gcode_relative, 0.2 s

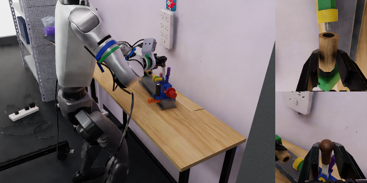R 329 25 200, 85 50 -16, 52 -82 24, 23. L 311 141 96, 69 -21 -69, -70 -1 -71, 26. Camera -87 -875 585, 28 83 -48, 95 -32 0

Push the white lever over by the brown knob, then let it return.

T1 G91 G1 X0.0 Y0.0 Z0.0 A0.0 B0.0 C0.0 S0.0
T2 G91 G1 X3.1 Y1.4 Z-4.4 A-0.6 B-0.1 C-0.3 S0.0
